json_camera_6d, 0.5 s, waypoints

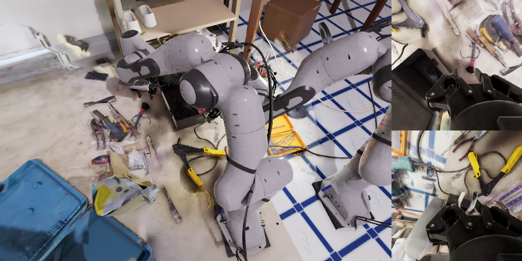R 80 -60 1122, -28 39 88, -67 57 -47, 54. L -247 -167 1217, 2 59 81, -98 -16 14, 58. Camera 1056, 0 -58 -81
{"right": {"position": [0.080, -0.060, 1.122], "rotation": [0.684, 0.723, -0.099, -0.672, 0.572, -0.470], "gripper": 0.054}, "left": {"position": [-0.247, -0.167, 1.217], "rotation": [-0.214, 0.792, -0.572, -0.977, -0.161, 0.142], "gripper": 0.058}}

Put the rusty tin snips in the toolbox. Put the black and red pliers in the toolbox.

{"right": {"position": [0.006, -0.092, 1.154], "rotation": [0.547, 0.810, -0.209, -0.815, 0.459, -0.355], "gripper": 0.014}, "left": {"position": [-0.282, -0.120, 1.193], "rotation": [-0.445, 0.739, -0.506, -0.895, -0.349, 0.278], "gripper": 0.058}}
